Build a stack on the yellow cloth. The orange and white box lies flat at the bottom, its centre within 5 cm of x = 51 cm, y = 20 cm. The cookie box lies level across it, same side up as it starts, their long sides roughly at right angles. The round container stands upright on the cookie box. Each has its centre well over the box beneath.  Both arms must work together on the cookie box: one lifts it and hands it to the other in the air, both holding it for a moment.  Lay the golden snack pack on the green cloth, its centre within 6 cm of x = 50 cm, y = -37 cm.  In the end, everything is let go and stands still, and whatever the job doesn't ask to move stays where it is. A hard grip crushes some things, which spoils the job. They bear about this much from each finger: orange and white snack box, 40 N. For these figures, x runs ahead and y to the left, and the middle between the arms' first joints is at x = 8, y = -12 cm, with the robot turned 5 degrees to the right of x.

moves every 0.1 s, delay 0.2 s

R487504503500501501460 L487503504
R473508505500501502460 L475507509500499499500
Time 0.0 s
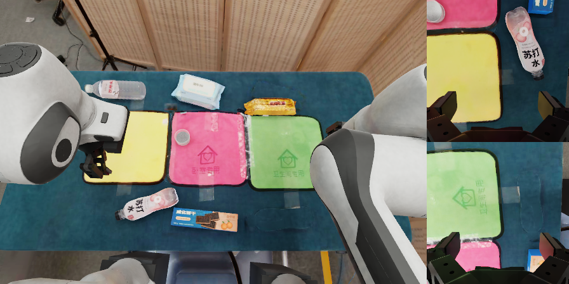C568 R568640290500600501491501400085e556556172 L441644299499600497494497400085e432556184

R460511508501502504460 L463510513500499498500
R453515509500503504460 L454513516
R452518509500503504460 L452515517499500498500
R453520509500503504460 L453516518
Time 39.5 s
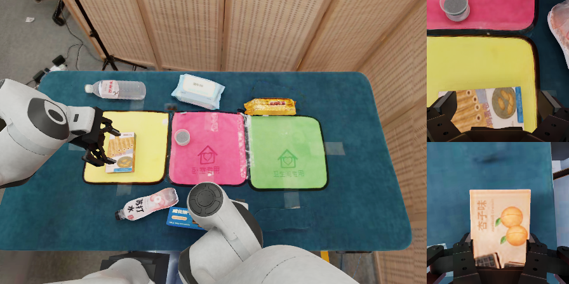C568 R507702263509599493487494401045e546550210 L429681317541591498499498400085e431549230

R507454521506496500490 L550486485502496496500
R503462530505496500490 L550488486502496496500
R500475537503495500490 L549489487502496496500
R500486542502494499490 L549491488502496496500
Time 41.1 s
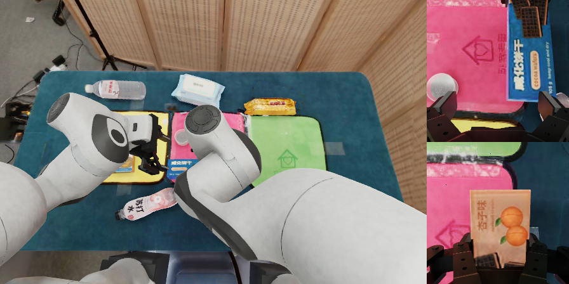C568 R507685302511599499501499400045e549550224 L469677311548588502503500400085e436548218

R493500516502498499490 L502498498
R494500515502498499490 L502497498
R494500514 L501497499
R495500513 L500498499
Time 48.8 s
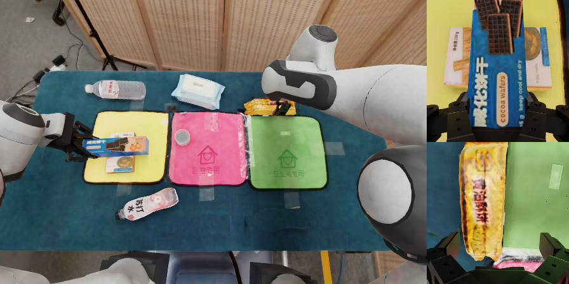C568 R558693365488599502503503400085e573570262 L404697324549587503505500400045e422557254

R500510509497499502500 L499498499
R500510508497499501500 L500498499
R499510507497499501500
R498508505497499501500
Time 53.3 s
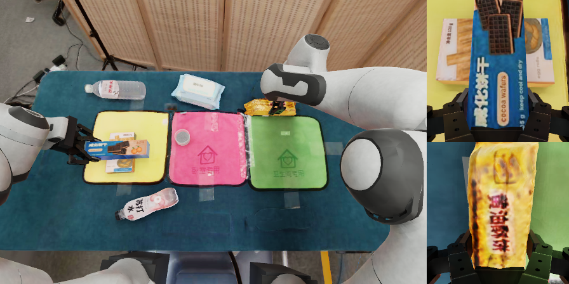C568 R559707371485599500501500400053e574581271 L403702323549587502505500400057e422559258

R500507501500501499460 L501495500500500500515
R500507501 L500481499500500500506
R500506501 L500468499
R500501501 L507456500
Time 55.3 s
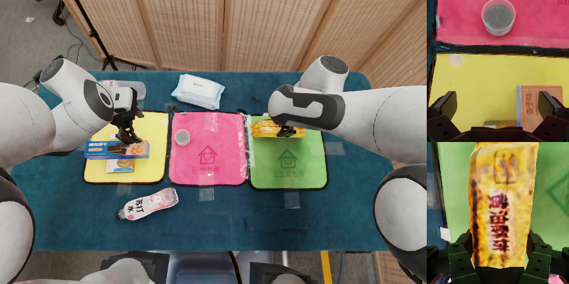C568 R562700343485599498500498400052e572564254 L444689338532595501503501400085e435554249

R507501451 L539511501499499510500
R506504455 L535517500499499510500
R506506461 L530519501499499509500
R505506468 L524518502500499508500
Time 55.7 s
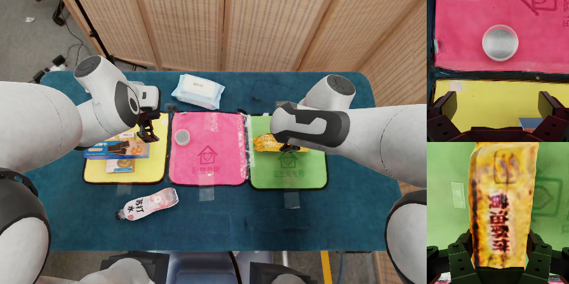C568 R564702329485599498500498400052e571559247 L458690339525597501502500400085e439554250

R504502479 L514513502500499506500
R502498488 L510511502500499504500
R501495495 L508509501500499503500
R501494498 L508508501
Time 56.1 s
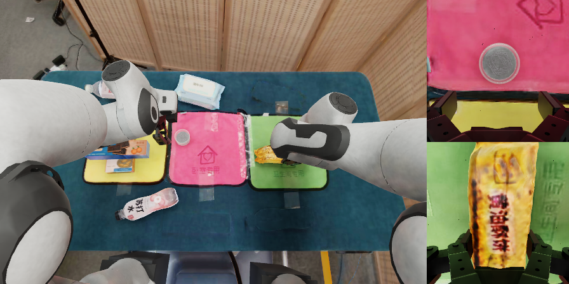C568 R565705321485599498500498400052e570558244 L466695339520598500502500400085e443556253

R501494499 L508507500
R502494499 L509507500
R502495498 L509506500
R501496498 L509506500
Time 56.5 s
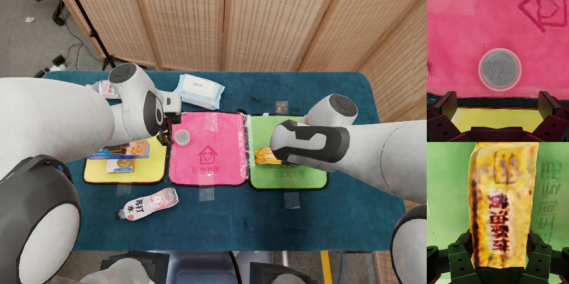C568 R565705320485599499500499400052e570557244 L468698339519598500502500400085e444557256

R501498499 L509506501
L506504501
L504502501
L502501500
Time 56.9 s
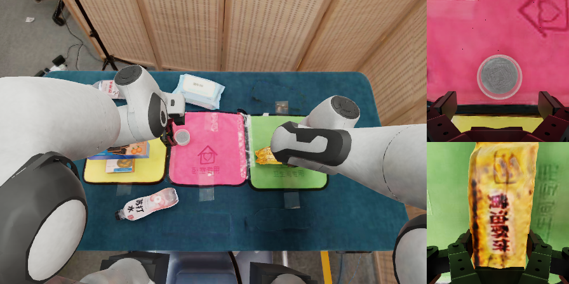C568 R565703320486599500500500400052e570556242 L470700339519598500502500400085e445558257

hold
hold
hold
hold
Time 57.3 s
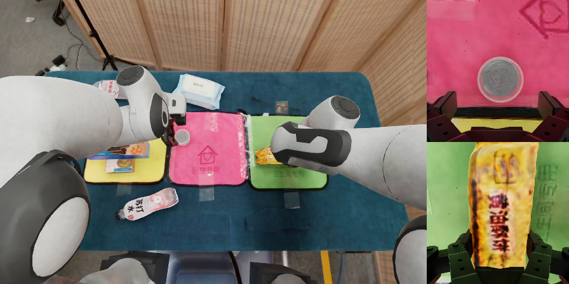C568 R565703320486599500500500400052e570556242 L471700340519598500502500400085e445558258

L498499499
L497499499
L497499499
L498499499
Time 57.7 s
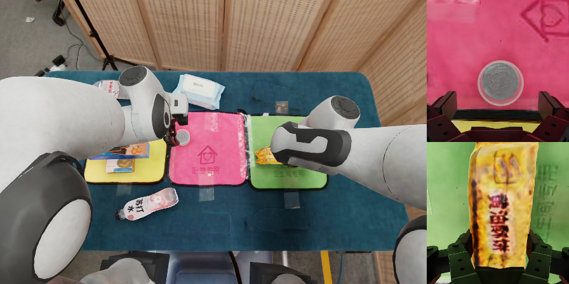C568 R565703320486599500500500400052e570556242 L472700340518598501503500400085e446558257

hold
hold
hold
hold
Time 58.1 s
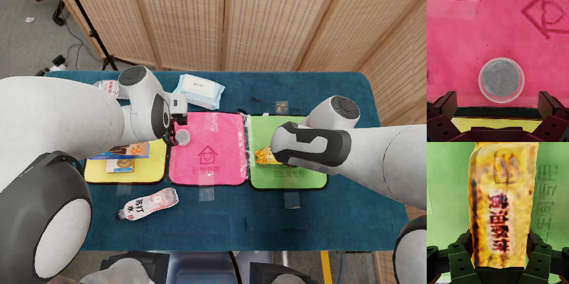C568 R565703319486599500500500400052e570556242 L471700340518598501503500400085e446558257

hold
hold
hold
hold
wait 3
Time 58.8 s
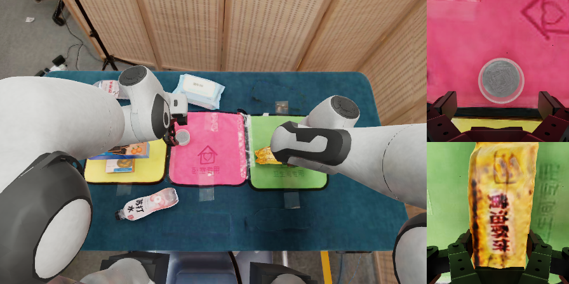C568 R565704320486599500500500400052e570557242 L471700340517598501503500400085e446558257

hold
R500504499 L507507497
R500509499 L514514496
R500512499 L515521497
R500515499 L513528499
R500514499 L509530502
R500512500 L505529504
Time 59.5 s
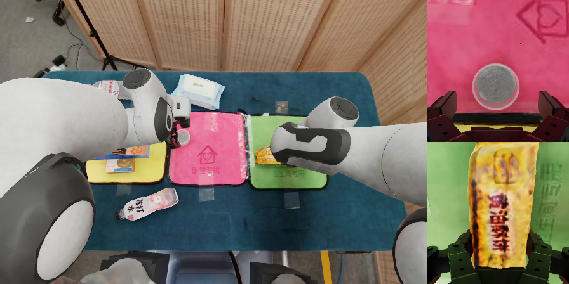C568 R565705320485599501500500400052e571557243 L473702338517599500502500400085e447559258

R500509500 L504522505
R500509500 L504515506
R500508500 L505509508
R500508500 L505507508
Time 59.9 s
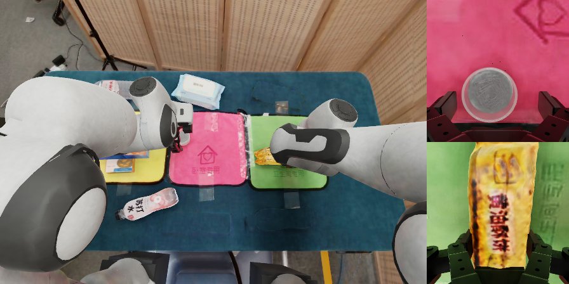C568 R565707320485599501499500400052e571558245 L474708337516599500502500400085e448561262

R500508500 L505505508500500498460
R500508500 L505505508500500498460
R500507500500499499533 L504505508500500498460
R500507500500499499533 L503506506500500498460
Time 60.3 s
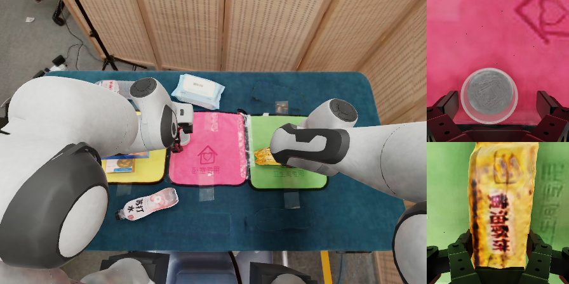C568 R565707320485599501499500400052e571558245 L474709337516599500503500400077e448562262

R500506500500499499533 L501505504500501499460
R500504499499498499525 L500504502500501500460
R500500500499499499516 L499503501500501500460
R500496500500499499507 L499503501500500500460
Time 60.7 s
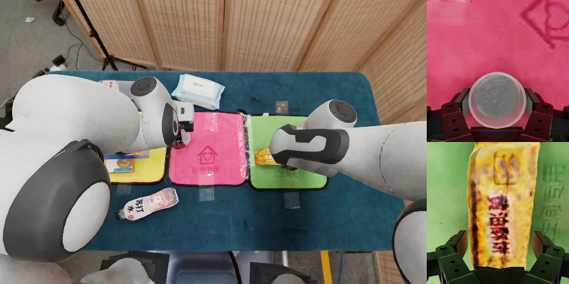C568 R565708320485599501500501400074e572558245 L475709338518598501503500400055e448562263

R501483500 L499502501
R502471499 L499501501
R504459497 L499496501
R505450494 L498491501
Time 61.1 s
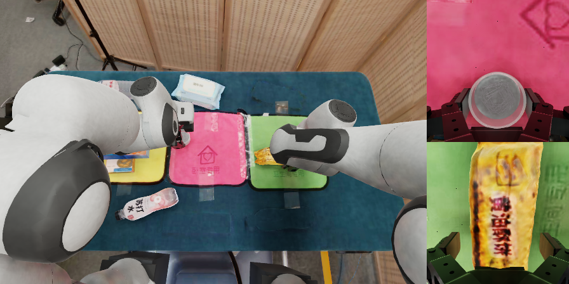C568 R565708321485599501500501400085e572558245 L475709338518598501502500400055e448562263

R507445490 L497482500
R508445487 L495473499
R509446484 L493461497
R510449482 L490450495
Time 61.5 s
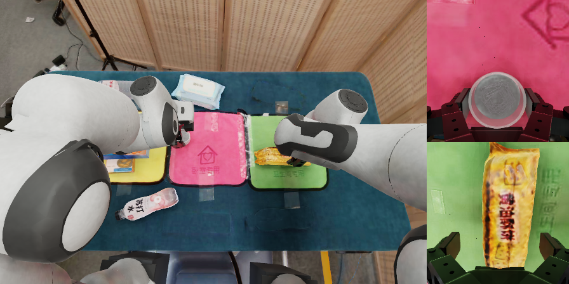C568 R567697322485599501500501400085e568555238 L475708339518598501503501400055e448562263

R511451480 L485444492
R513452479 L480443488
R510465481 L472449483
R506476483 L465456478
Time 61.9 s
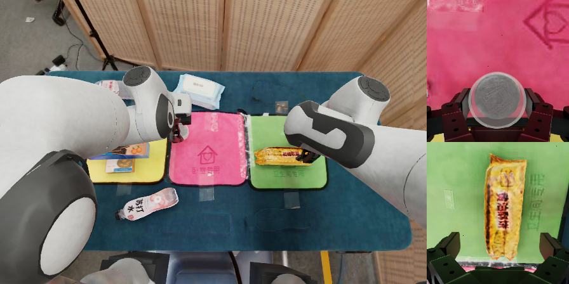C568 R571684321486599501501501400085e563551228 L474699341519598502502501400055e446559257

R501487486 L457467474
R498494486 L453475472498500502460
R498497487 L451484471498501502460
R498497487 L451489471498501502460
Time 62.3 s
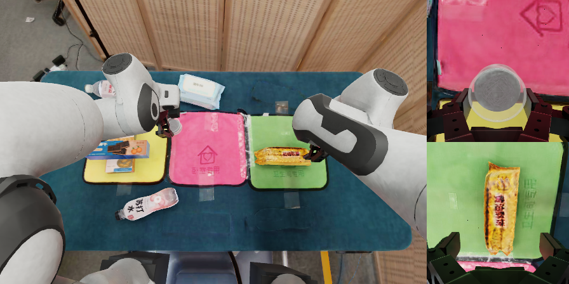C568 R573678319486599502501502400085e560549223 L466689340519598502503501400054e442554249

R499496489 L452492472
R500495492 L453493472
R500495495 L454493472
R500497498 L455493472
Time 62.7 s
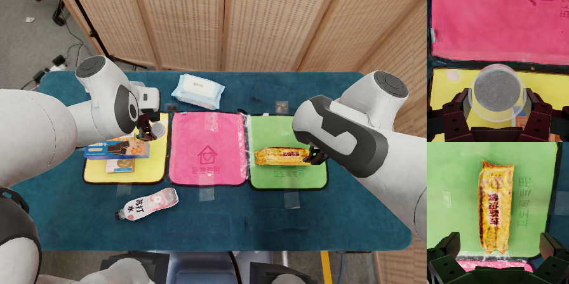C568 R573678317485599500501500400085e559549221 L452688337518598502504501400054e438552245

L455493473
L456493473
R499502502 L459493474
R499502502 L464493475
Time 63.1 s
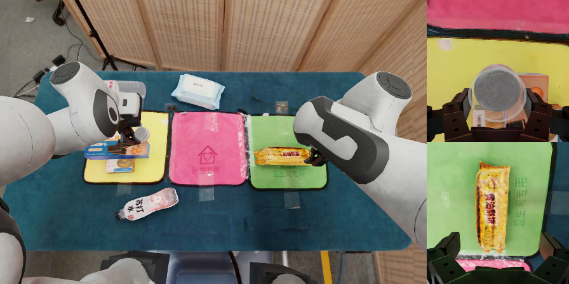C568 R573676316486599501501501400085e558549219 L438689333518598502504501400054e435552243

R499502502 L471492476
R499502502 L482492479
R500502502 L487492480
R500502502 L489492481
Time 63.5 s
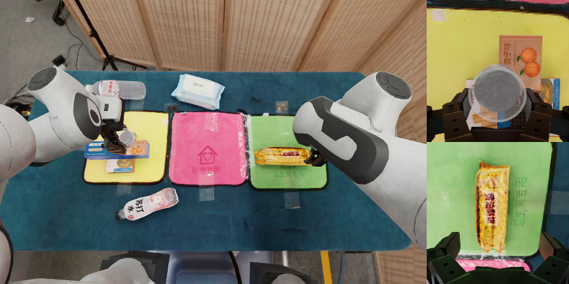C568 R573676316486599501501501400085e558549219 L427689330517598502504501400054e433551242

R500502502 L489492482
R500502502 L489492482
R500502502 L489491482
R500501503 L490492482
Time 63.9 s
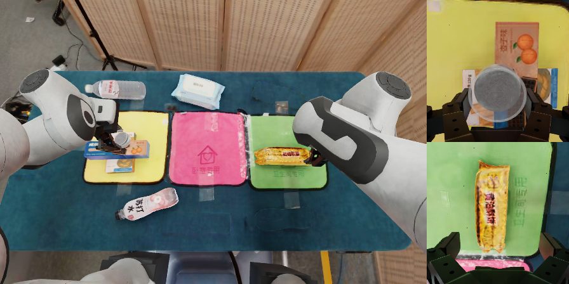C568 R573677315486599500501500400085e558549219 L424690329517598502504501400054e432551242

R500500503 L490492482
R500499503 L492492482
R501499503 L495491483
R500499502 L498491484
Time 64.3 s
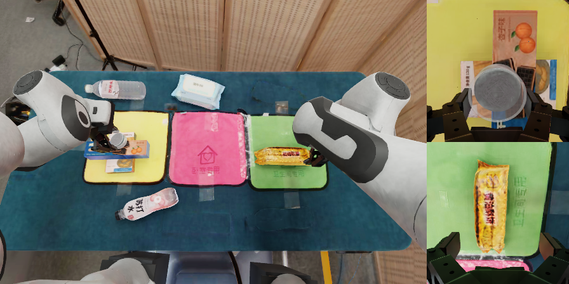C568 R572677315486599500501500400085e558549220 L420690328517598502504501400054e432551242

L500491484
L501491485
L501491485
L500491487
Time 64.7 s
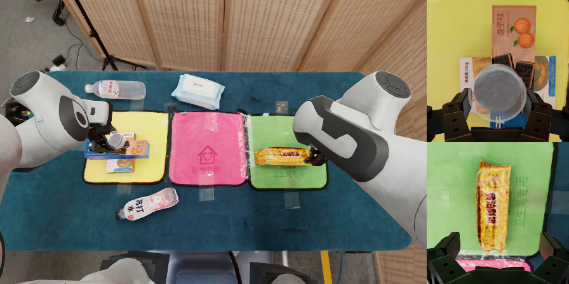C568 R572677316486599500501500400085e558549220 L419690328517599501504501400054e431551241

L501492491
L501495495
L501498499
hold
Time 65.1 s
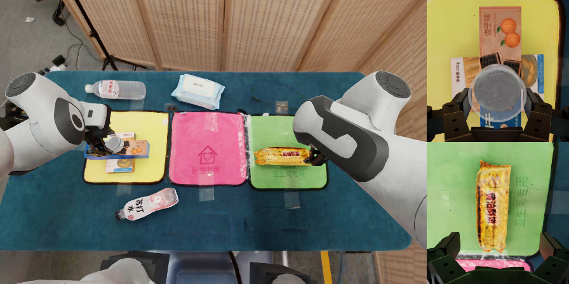C568 R572677316486599500501500400085e558549220 L419688324517598500502500400054e431550238

L501502502
L500503503
L500503503
L501503503
